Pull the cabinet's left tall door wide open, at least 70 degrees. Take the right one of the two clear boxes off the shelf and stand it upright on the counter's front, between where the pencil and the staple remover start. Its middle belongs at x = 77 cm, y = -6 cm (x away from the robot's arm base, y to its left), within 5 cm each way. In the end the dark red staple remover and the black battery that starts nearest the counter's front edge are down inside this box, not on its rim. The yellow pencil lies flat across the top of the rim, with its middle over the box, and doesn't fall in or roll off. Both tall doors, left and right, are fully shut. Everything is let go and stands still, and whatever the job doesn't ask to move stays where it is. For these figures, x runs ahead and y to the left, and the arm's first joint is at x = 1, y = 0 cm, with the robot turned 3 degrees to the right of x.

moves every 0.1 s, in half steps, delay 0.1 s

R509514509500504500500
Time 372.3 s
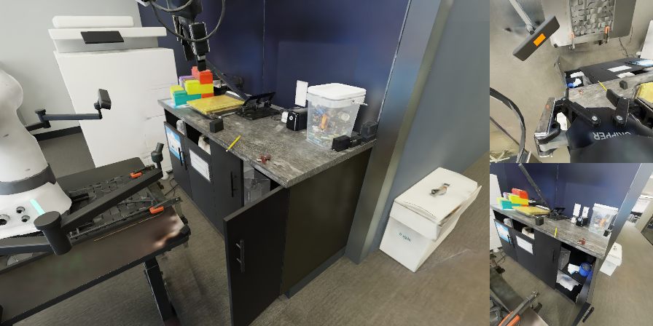C529 R467522421504598520454484588088e346450386

R517530518501510502500
R540566543501522502500
R554588559502530504500
R563604570500532504493
R564602567500534504493
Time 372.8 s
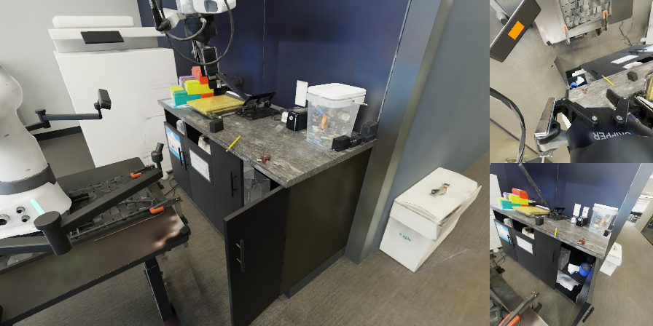C529 R475536430505598519471483594087e356450392

R566598566502534504492
R565600569502534504500
R567602568502534504500
R567602568502534504500
R567600568503536503500
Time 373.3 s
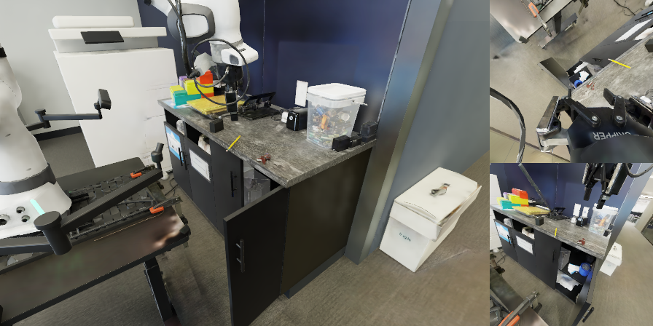C529 R491564447507598518502482598077e379457407

R567600568503536503500
R568602570503534503500
R568602570504534505500
R566598566503534503495
R562590564503532503495
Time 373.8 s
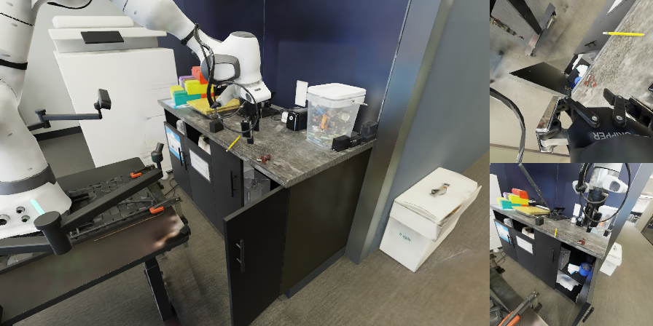C529 R507592464509598518535480592077e399474421

R546564547503522501500
R534540531503514501500
R515510509501508502500
R503498503
R500496500
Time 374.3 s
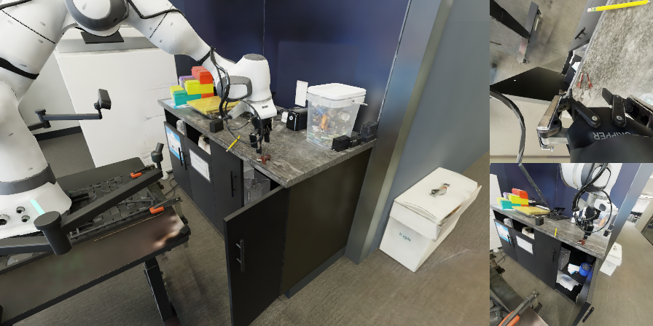C529 R515605473510598518548479585072e408488429

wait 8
R503510503
R506520508
R511544515502502499494
R513558518502504499494
R511558515501502497493
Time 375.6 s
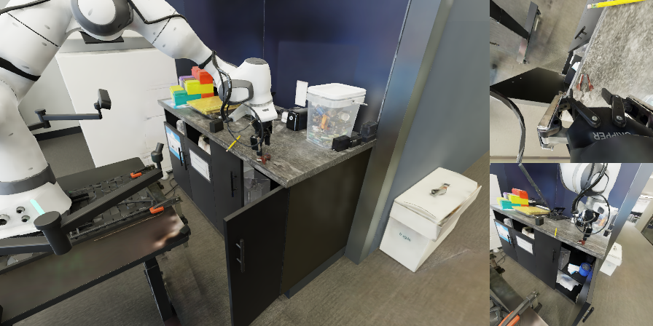C529 R516610475510598517549480585068e409491430

R510546513
R508526507
R507518506
R503508503
R502502504
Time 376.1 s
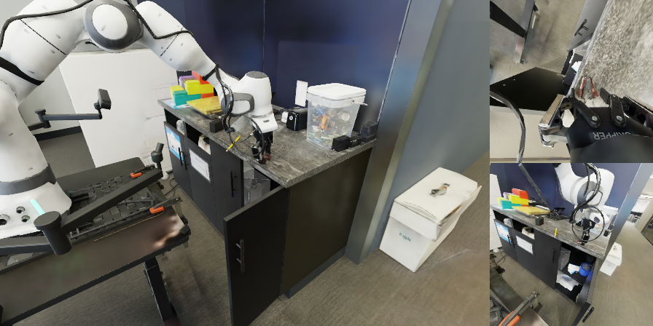C529 R517619476511598517550480584063e412498432

R501500502503500501460
R501500502503500501460
R501500502502500499460
R501500502502500499460
R500500500500500500460
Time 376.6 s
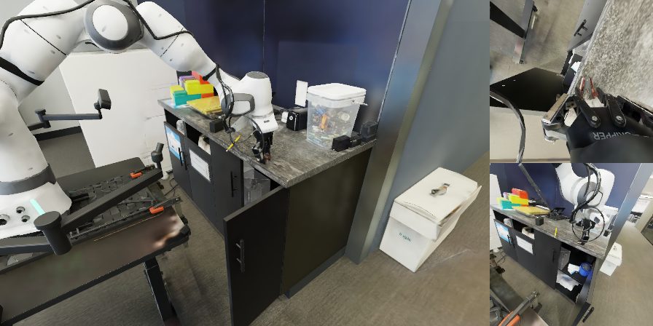C529 R518619477511598518550479584047e412498432

R499502498500500500460
R499502498500500500460
R500486500
R500472500
R517454475
R532450450
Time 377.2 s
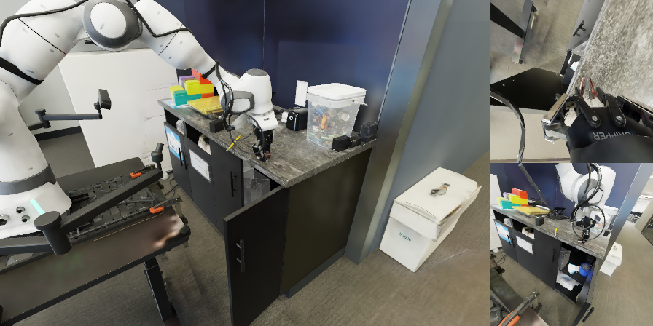C529 R518615476511598518550479584047e412497431

R551470424
R561490417
R557514428
R548526442
R525530478
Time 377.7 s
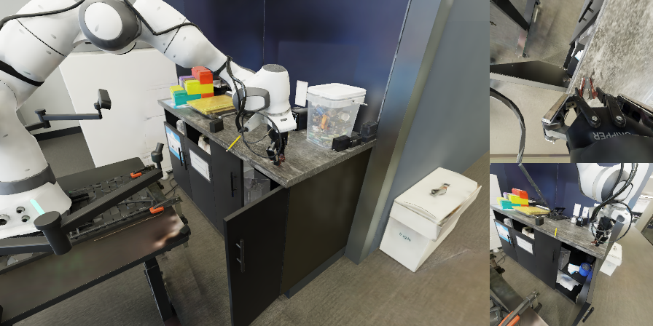C529 R530612457511598518550479584047e417498424

R511532495
R503522505
R505514502
R503506503
R503502503
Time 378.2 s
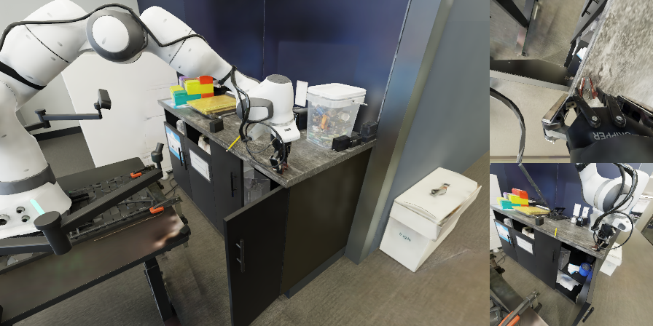C529 R532618455510598518550479584047e419504423

R505500502
R504498500
R504498500500500500517
R503500501500500500517
R501500502500500500517
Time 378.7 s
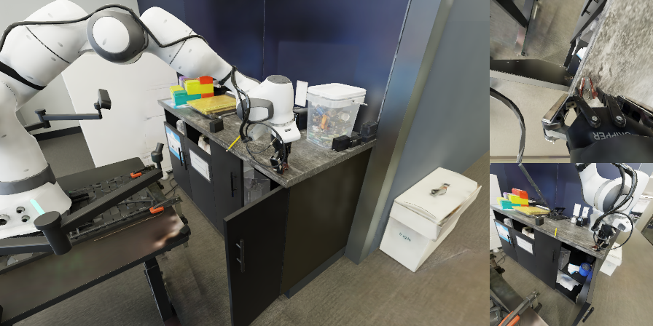C529 R532618455511598518550479584050e420504423

R500500500500500500510
hold
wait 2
R500484500
R500468500
R491430509498492501500
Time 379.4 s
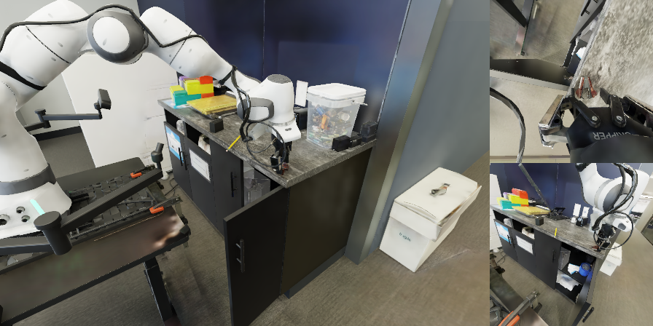C529 R533616455511598518550479584064e419503423

R483406515496482502500
R458402548495456503491
R441416569490434502491
R425454596489426501489
R422478604490428498495
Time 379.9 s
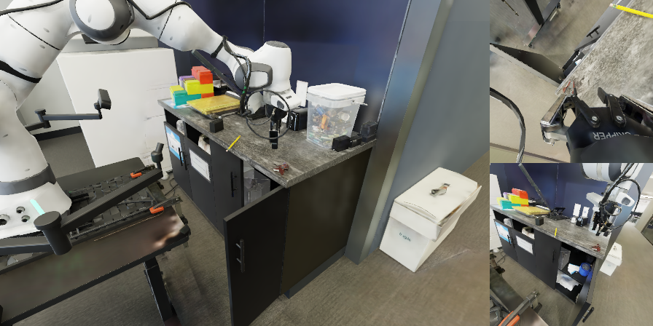C529 R524595467503599516514483598053e413492424

R419498606492430497491
R422502602491430495495
R421498605489432496491
R421498607489432496495
R423508606492430497491
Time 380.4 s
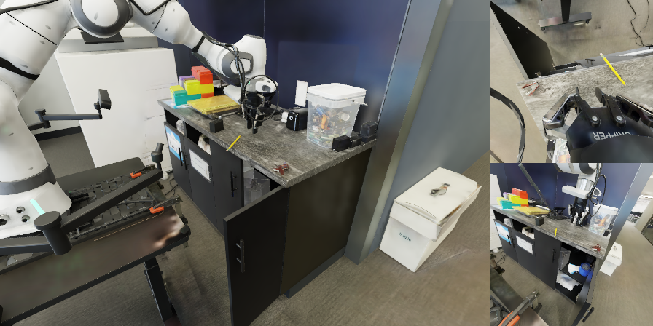C529 R502594496498600508450492586041e406489433

R427518604492428497500
R436544591493430494495
R445558585492432493500
R465554554497452495500
R486540531498472496500
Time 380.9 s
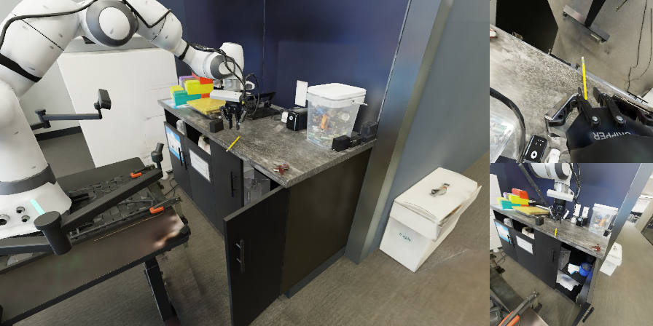C529 R484603521499600500408499540033e403495443

R501512506499488498500
R502502504
hold
hold
hold
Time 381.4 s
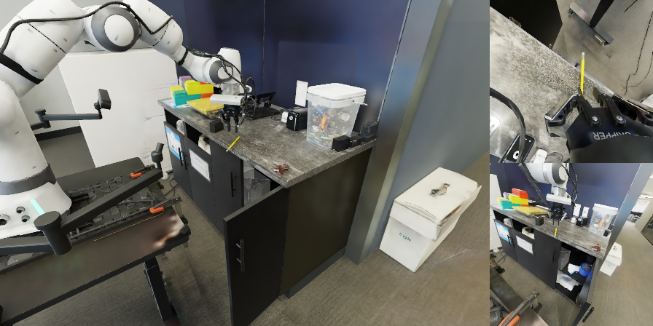C529 R483606523500600500405500532033e403498445

hold
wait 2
R500510500
R500522500500498500500
R502540499
R504552498502496499500
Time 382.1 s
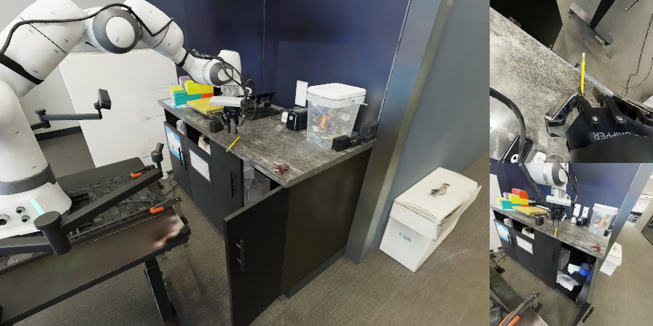C529 R483609523500600499405500531033e403499445

R504548498502496499490
R503538501502498499490
R501522502500498500493
R501518502
R503514501
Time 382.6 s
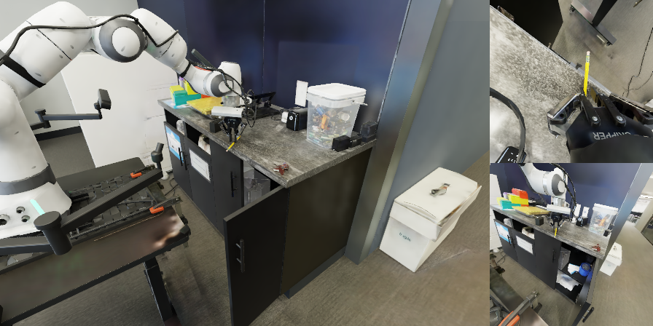C529 R483619523500600500404500529022e405504446

R501510502
R501506502
hold
hold
hold
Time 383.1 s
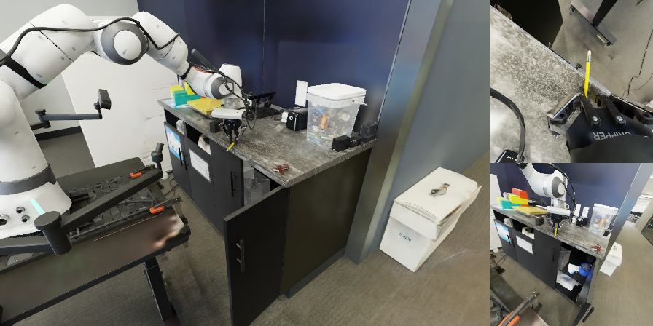C529 R483621523499600499404500529022e405506447

R503500501502500499478
R500500500502500499478
R499500498500500500482
R499500498500500500492
R499500498500500500493
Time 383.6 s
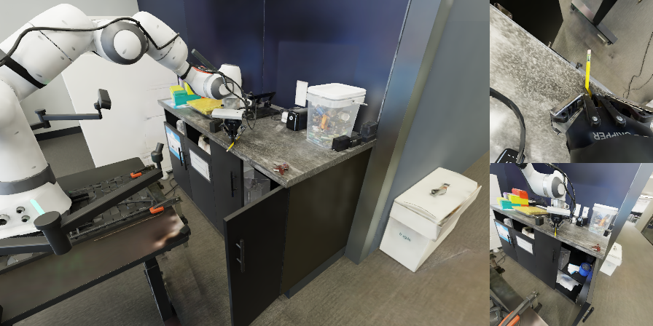C529 R483621523500600500404500529007e405505447

R499500498500500500493
R499482498
R500466500
R490452527500472500493
R479452549498442501493
R474482573498434501493
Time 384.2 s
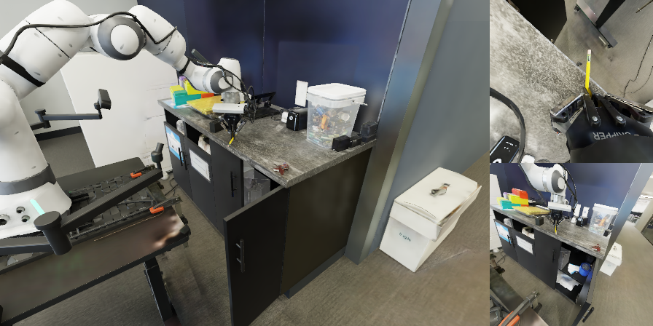C529 R482614526500600500401500514007e404504447

R478508576500434500493
R491538548500460500493
R500542520500488500493
R504528500
R503516503
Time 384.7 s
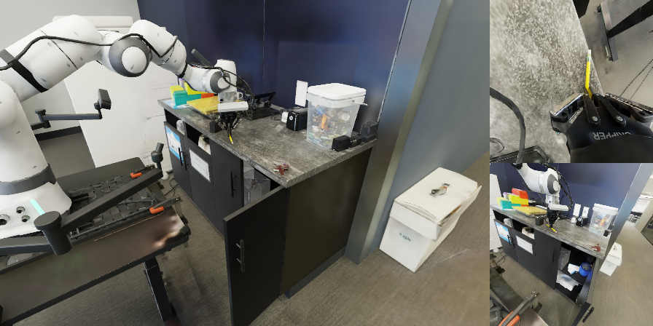C529 R478619538500600499403500478007e404514451

R502508504
R502504504
R502502504
hold
R502498504500500500515
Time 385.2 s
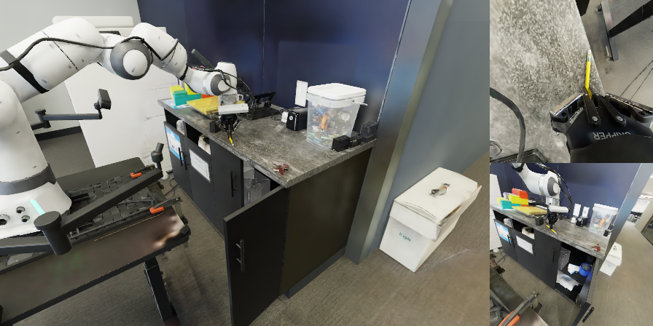C529 R478621538500600500403500477007e404515451

R503498501500500500515
R500498500500500500514
hold
hold
hold
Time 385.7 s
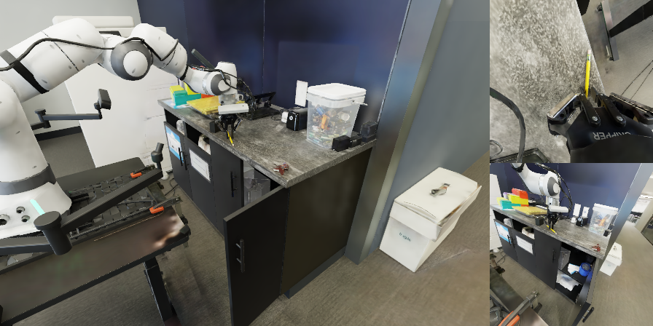C529 R478620538500600500403500477022e404516452

hold
hold
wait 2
R500484500
R500470500
R490468474506526499505
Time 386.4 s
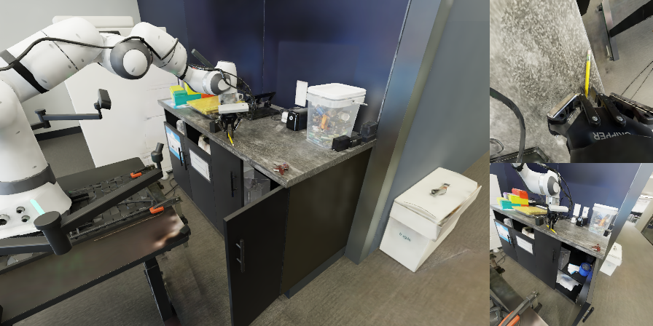C529 R478619538500600500403500477022e404513451

R478480448513552499505
R471508423521570497509
R466522421522576496505
R467532423521578493507
R467530425520578491500
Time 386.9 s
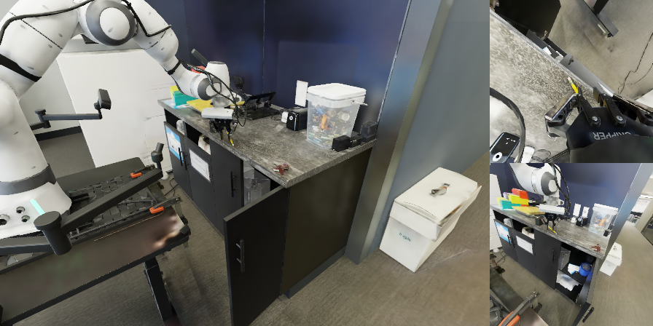C529 R473618524506599513405501532033e401492443

R469526424518578487506
R472528425515576484500
R495558445511566486500
R514586467509556487500
R546608499505530491500
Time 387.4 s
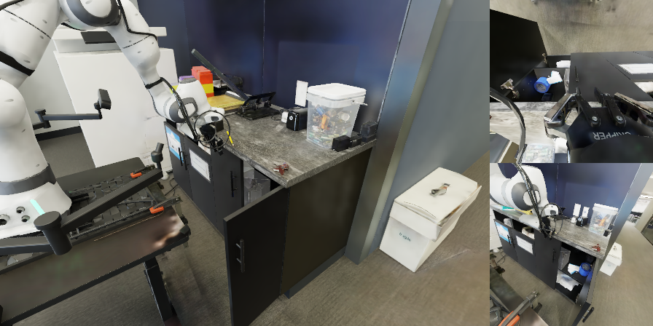C529 R467628506526595517446500584039e392487447

R558608522502508495500
R555588534
R548578524
R530564517
R522556519
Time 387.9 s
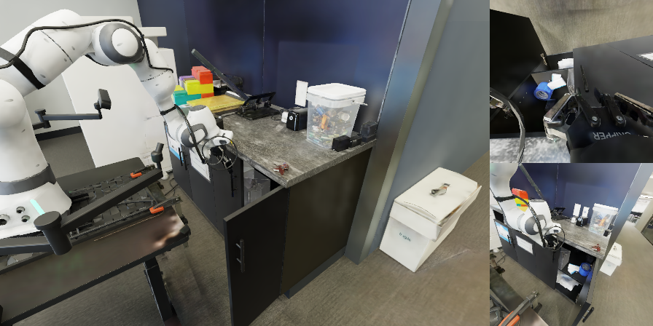C529 R478653509530594516453500588039e399510455

R518536509
R514524507
R508510503
R504504505
R503500503500500500462
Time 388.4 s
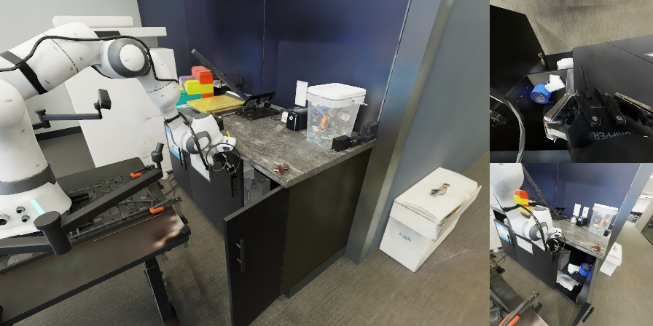C529 R480660511530594516453500588039e401519456

R503498501500500500461
R503500501500500500466
R503500501500500500476
R504500498500502500486
R504500498500502500487
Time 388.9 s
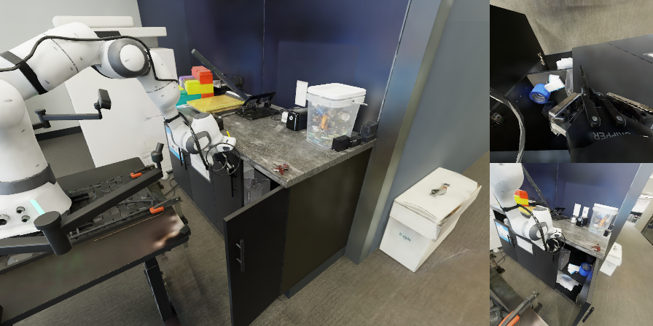C529 R480660512530594516453500588013e401519456

R504500498500500500487
R504500498
R504500498
R504500498
R504500498
R504500498
R504500498
R504500498
R504500498
R495500494498504501490
R486500489498508501490
R461500478497516503490
R441502468497522503490
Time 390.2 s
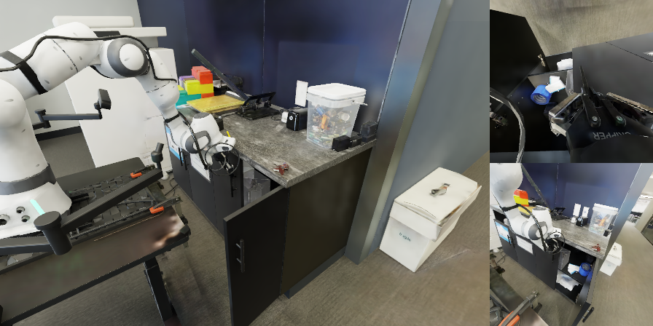C529 R479660511530594515457500590013e399518457

R424502465497524503490
R418502465495526504490
R414502471496526506490
R413502474497526508490
R418502480497524508490
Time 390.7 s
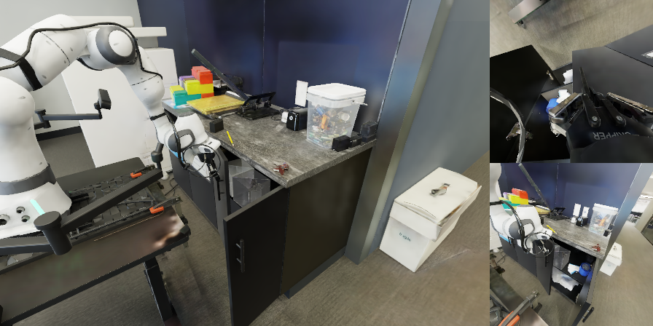C529 R461660504529596507480499598013e387511463

R423502485496522506490
R444500488497516503490
R458500491499510503490
R481500491
R492500493
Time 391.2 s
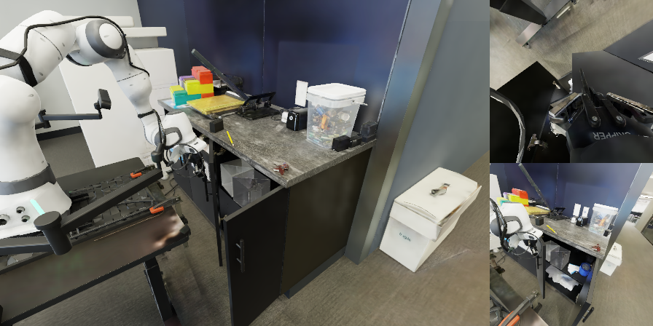C529 R448660503526596502495499600013e378508467

R494500492498500501519
R494500492498500501519
R494500492498500501519
R492498502500500500509
R495498503
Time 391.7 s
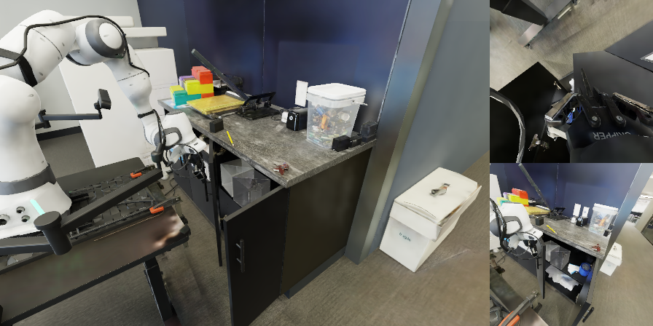C529 R447660502526597501495500600032e378508467

hold
hold
hold
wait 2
R498482501499500503500
R499464503500502504500
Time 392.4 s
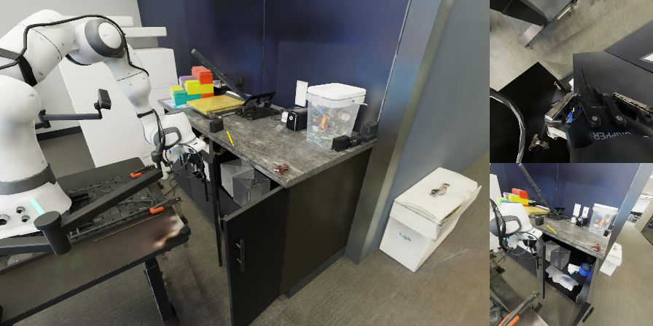C529 R447660502526597501495500600032e377506466

R499420503499504512500
R500392500499504516500
R500370500498504519500
R503368501499504516500
R537410518497504517482
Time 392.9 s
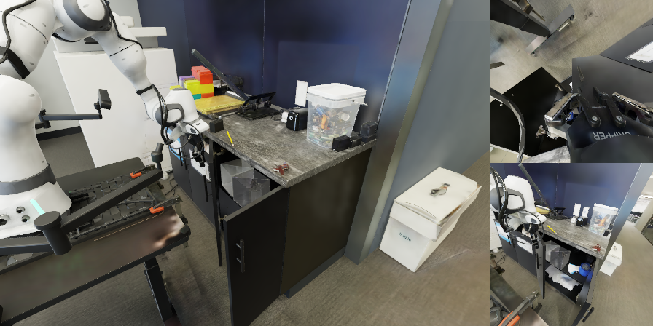C529 R448635503515599501499499600032e376490459

R571444534498502519482
R594502542498500519472
R588536543499500516483
R539572533500500509486
R506584523501500502494
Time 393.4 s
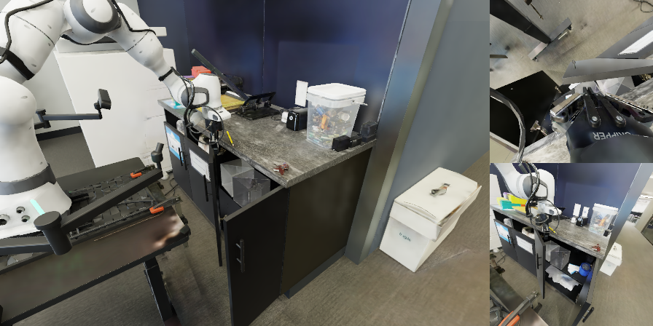C529 R464630511500600499501500600003e385492456

R477558506
R471528504
R460502505500504500500
R454500506500508500500
R443502511500516500500
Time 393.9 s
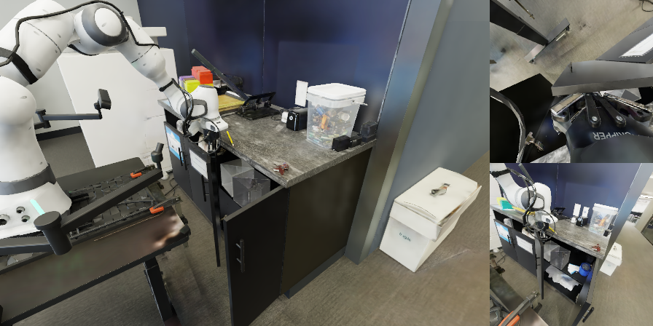C529 R458640514500600500503500600000e385499460

R437500511500524500500
R431498517500526500500
R428498520500524500500
R429500524500526500500
R433500527500526500500
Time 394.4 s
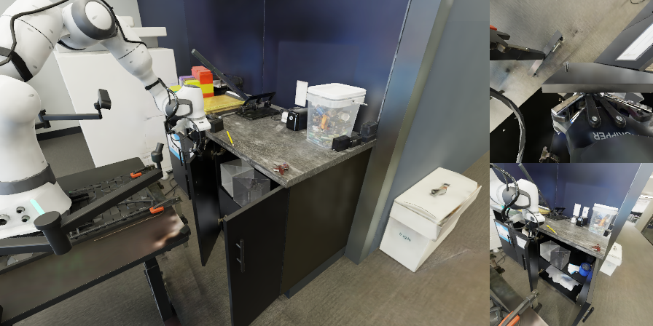C529 R441640518500600500524500597000e376495463

R435498530499526498500
R434498535499526498500
R443498535500522500500
R456500534500520500500
R477502522498514501500
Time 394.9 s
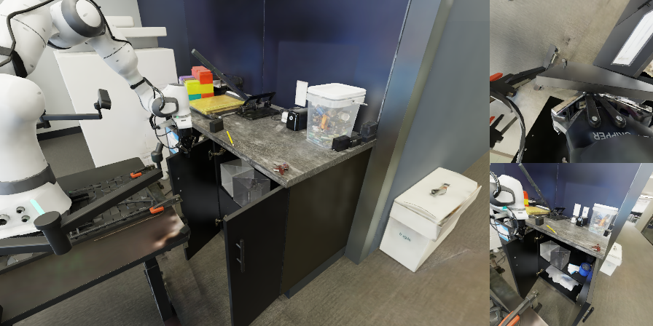C529 R424640526500600500546499589000e365494466

R488502512498508501500
R498502505
hold
hold
hold
R510500493500500500514
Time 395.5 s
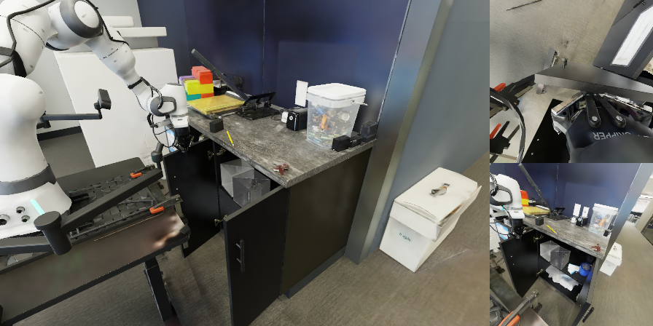C529 R421640529500600500551500586000e363495466

R520500486
R550502466502504495510
R570504450501506488500
R590510432504512476512
R594514432507518468512
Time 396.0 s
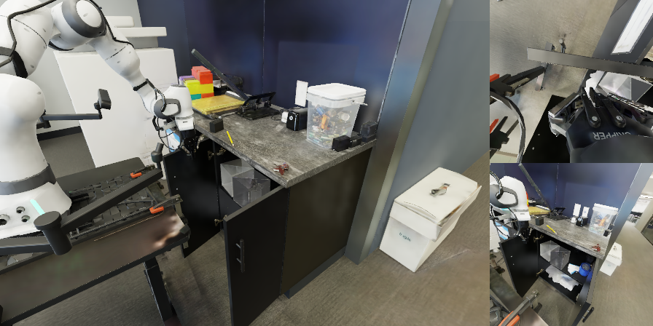C529 R433641521506600501554496584016e367496466

R599526437513518465518
R597536447515512471509
R599548465526504479512
R593558477530500484500
R561536494523498492500
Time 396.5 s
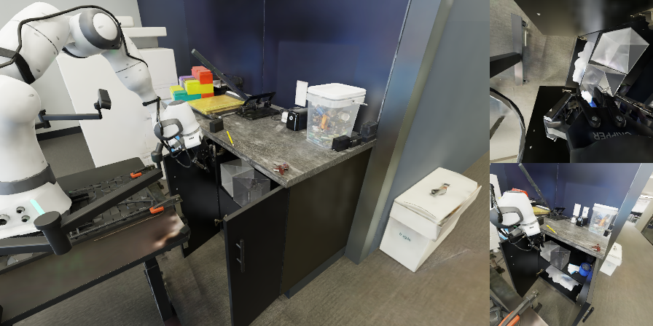C529 R458649507531594512559471575038e381504463

R555544501523494492500
R551554516529490491500
R579570508537492490500e652624366
R597576490538490491500e636644347
R565544507528490494500
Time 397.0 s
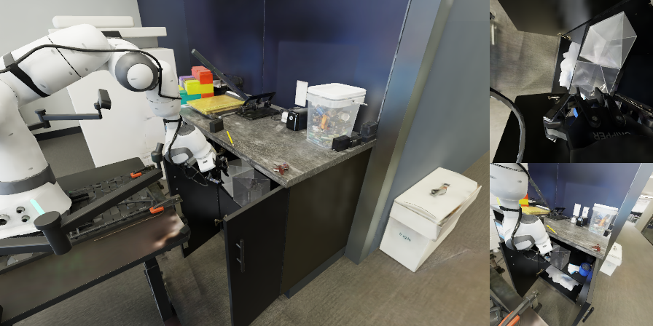C529 R475664505536586536553450568040e413521442

R523524522518494496500
R501506526507498497500
R505498511
R503498497
hold
